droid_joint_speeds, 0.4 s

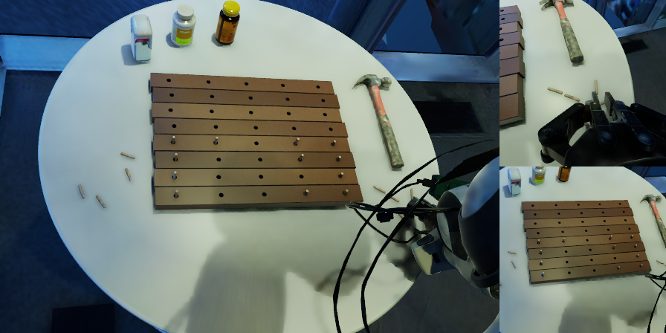R joints -35 34 -6 -121 125 153 35, 494 -394 31, 70 -15 -70, -22 -98 -1, 18. Camera 105 192 850, 48 -22 -85, -6 -98 21

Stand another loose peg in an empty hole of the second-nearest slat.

[0.01, 0.00, -0.01, 0.00, 0.00, 0.00, 0.01, 0.80]
